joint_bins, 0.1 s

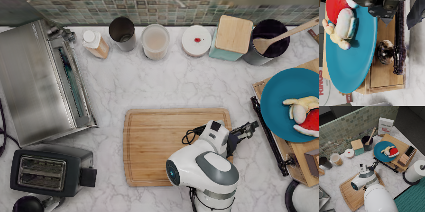R joints -21 0 4 -147 -100 140 49, 479 -275 153, 33 -73 -60, -23 56 -80, 24. Camera 503 34 1070, 5 1 -100, 0 -100 -1

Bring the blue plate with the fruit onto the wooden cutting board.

129 128 129 129 129 126 128 70
